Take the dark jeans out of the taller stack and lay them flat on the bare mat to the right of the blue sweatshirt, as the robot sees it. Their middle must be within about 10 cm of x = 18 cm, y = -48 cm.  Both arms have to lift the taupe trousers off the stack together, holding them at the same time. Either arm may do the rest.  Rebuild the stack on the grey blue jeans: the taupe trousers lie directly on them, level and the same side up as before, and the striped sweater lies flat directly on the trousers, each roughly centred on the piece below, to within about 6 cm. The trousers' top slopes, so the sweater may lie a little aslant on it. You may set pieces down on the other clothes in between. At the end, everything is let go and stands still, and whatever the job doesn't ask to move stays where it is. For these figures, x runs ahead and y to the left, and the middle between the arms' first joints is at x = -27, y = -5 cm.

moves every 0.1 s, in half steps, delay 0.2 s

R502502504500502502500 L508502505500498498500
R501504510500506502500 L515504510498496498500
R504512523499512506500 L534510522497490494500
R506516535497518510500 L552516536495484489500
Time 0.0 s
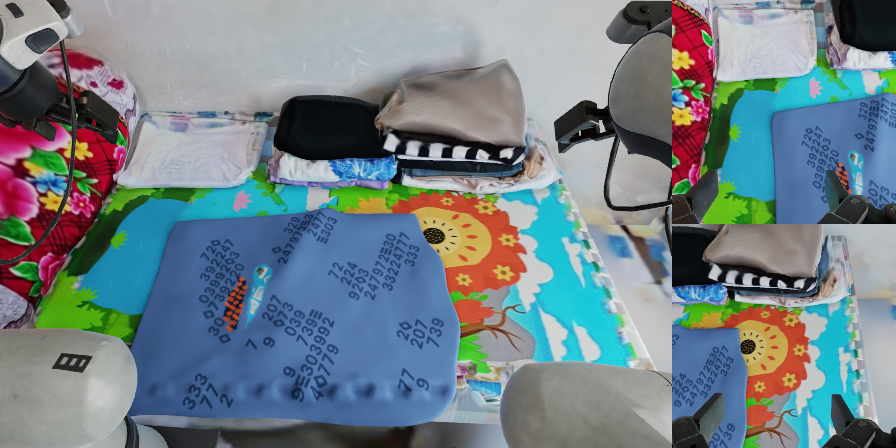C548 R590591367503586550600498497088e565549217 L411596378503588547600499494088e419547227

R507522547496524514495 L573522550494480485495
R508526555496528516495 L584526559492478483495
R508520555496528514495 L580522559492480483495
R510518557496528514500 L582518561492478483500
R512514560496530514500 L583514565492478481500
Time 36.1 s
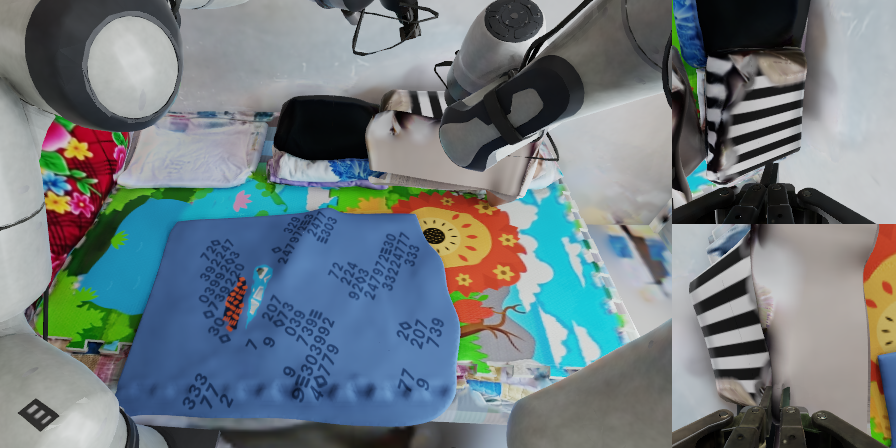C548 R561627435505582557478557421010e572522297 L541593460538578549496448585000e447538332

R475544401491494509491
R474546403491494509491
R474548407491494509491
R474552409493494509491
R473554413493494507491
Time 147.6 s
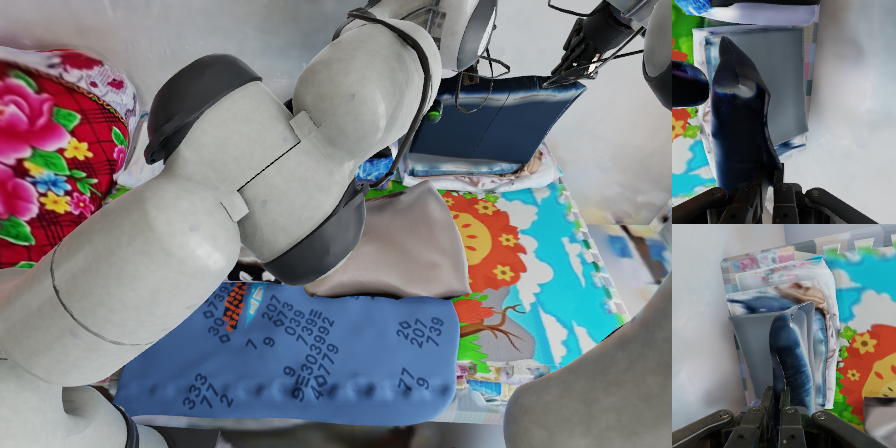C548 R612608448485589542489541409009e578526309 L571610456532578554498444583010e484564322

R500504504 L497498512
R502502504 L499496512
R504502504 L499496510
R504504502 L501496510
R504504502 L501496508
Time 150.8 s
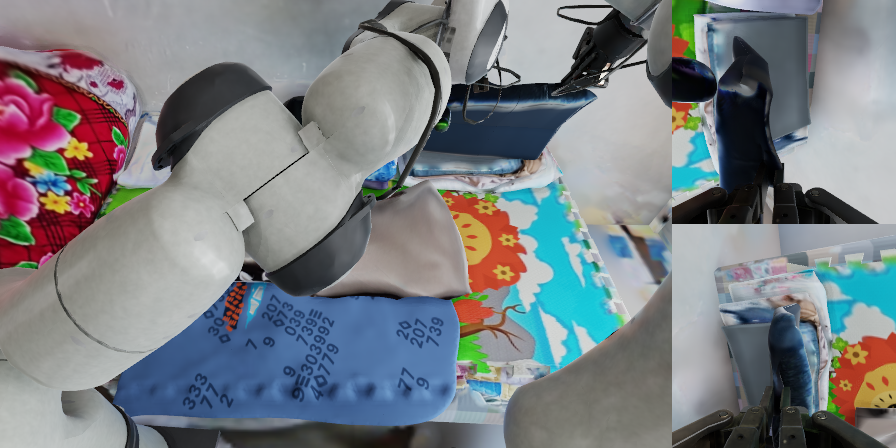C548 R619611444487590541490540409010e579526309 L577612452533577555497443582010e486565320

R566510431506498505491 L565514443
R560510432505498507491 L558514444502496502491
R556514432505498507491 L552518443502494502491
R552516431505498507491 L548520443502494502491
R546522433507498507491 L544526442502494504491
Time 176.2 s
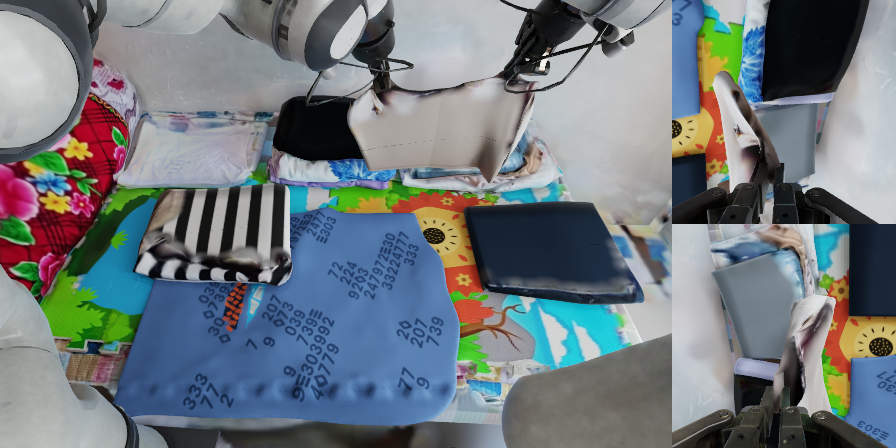C548 R584598435483589541491540409009e575521290 L526604437527581551486451586010e441526312

R575468510502504496491 L575444554509498493491
R578468523502504496491 L577444567513500495491
R579472529502504498491 L581446573515500496491
R576478538502504498491 L578452583517498496491
R571482546504504500491 L571456588517496496491
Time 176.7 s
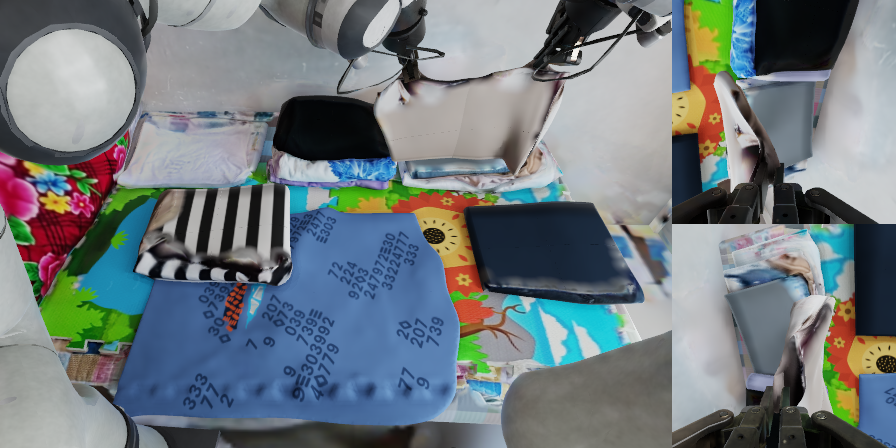C548 R597594437486589544488542410009e577521291 L540601441530580552486450585010e448530317

R564490555 L564460595519494496491
R560494563506500501491 L560464599519494494491
R555496568 L553468604519492494491
R549498572506498501491 L547470608521492494491
R544500575506500501491 L540470611521492494491
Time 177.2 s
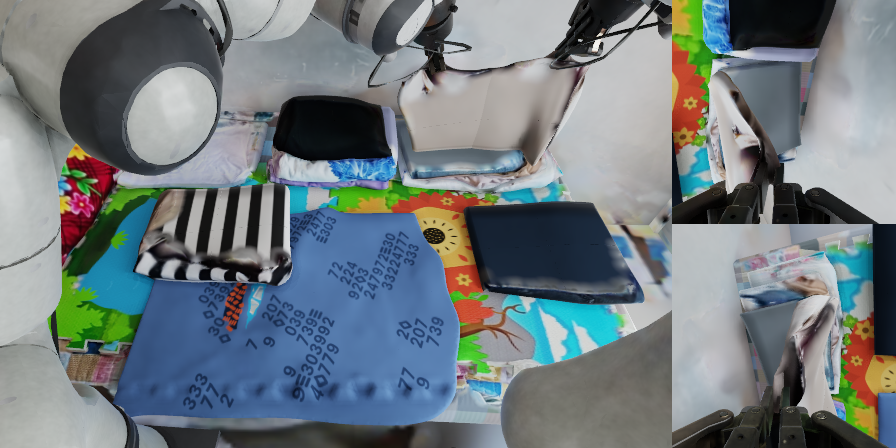C548 R609594445488588546486544412009e579523300 L552601450530577556486445583010e457538324

R540502575508500501491 L536472611521492496491
R534502572508498499491 L533472608521492496491
R533502570508498499491 L529472606521492494491
R525494551506498499491 L521466587519494494491
R519494544506498501491 L515464582519494494491
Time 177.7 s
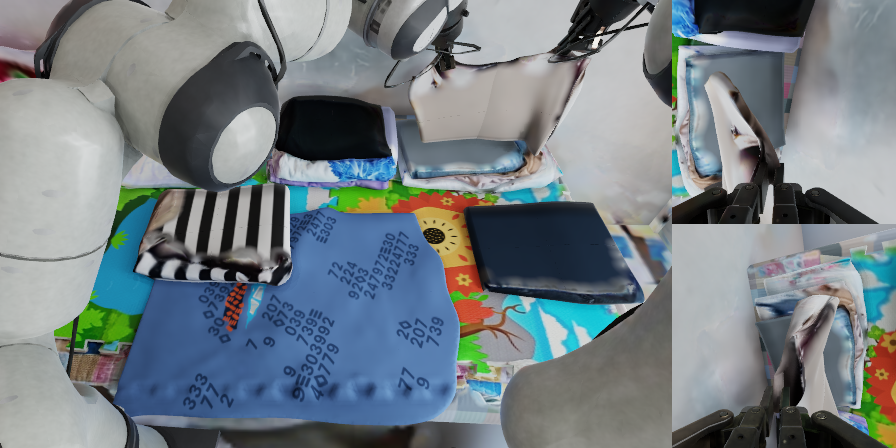C548 R615598458488587549485547413009e581528313 L558605463529574561484441579010e465549333

R516492540506498501491 L512462576519494494491
R513490532506498501491 L509458569517494494491
R511490529506498501491 L507458565517494494491
R507490525506498501491 L503458561515494496491
R506490523506496501491 L502456559515494496491
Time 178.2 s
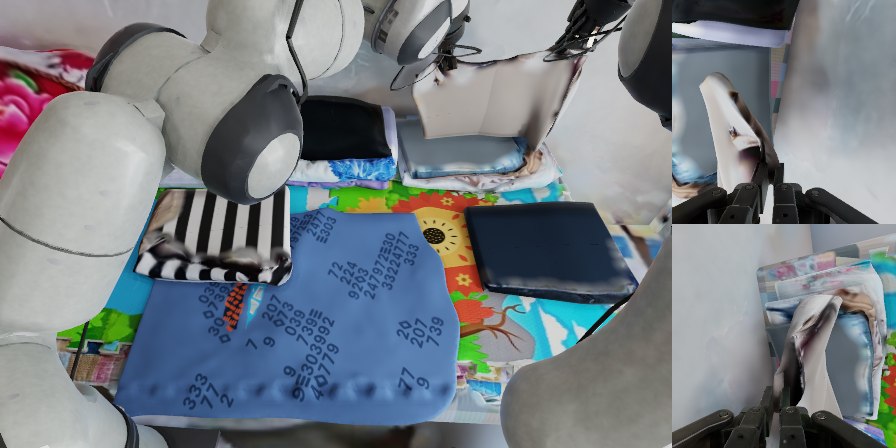C548 R618601466489586550485548414009e582532321 L561609471528572564483438577009e468558338

R506488517506496501491 L500454552515494496491
R504486517 L501454550515494494491
R504488517 L499456550515496494491
R504486515 L499454548515496494491
R505486513 L497454546513496493491
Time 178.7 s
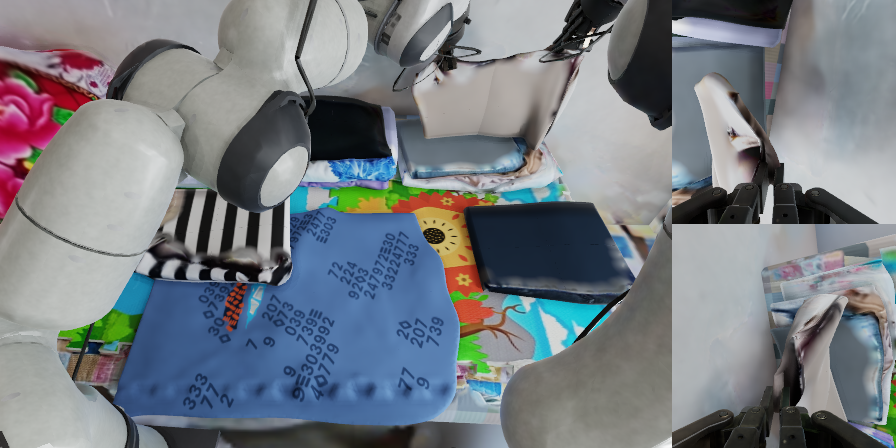C548 R618603470489585551485550414009e582534324 L562610475527571565483437576009e470564341

R505486511 L497452544513496493491
R503484506 L498450540513496493491
R504484504 L498450536513496493491
R504482500 L496448534513496493491
R504482500 L497448532511496493491
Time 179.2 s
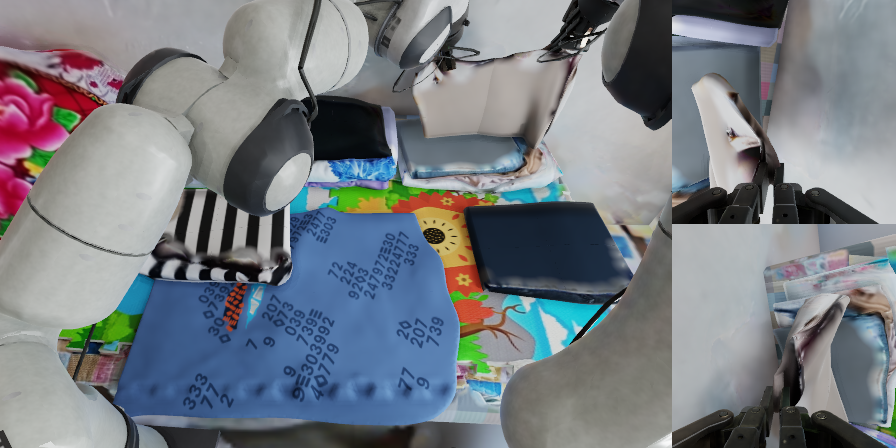C548 R618604472489585552485550415009e583535326 L562611478527570566483436575009e470567343

R504482498 L497446532511496493491
R504482498 L497446530511496495491
R502486496 L497450528511496495491
R503494492 L496460522509496495491
R503504488 L496472518506498497491
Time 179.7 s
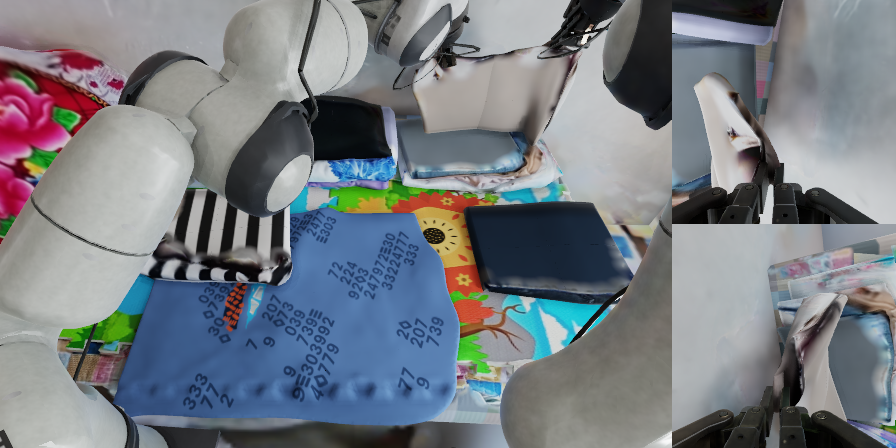C548 R619602473488584553485551416010e583536326 L562609479528569567482435574009e470568343

R504508486 L495480511
R502510486 L495488508
R502510486 L495492506
R502510486 L496494504
R503508488 L496496504
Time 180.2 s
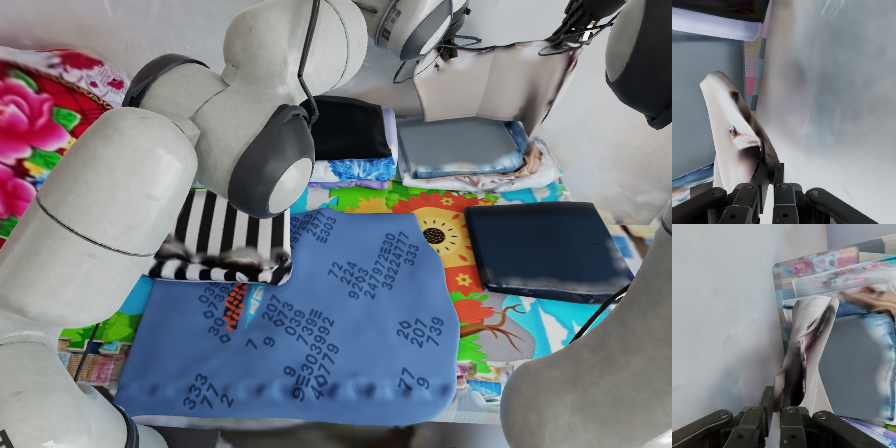C548 R619600474488583554486552416010e583536326 L562606481528566569480433572010e470569344

R503506488 L496498504
R503506490 L496498504
R505504490 L496498504
R505502492 L496498502
R505500494 L496498502
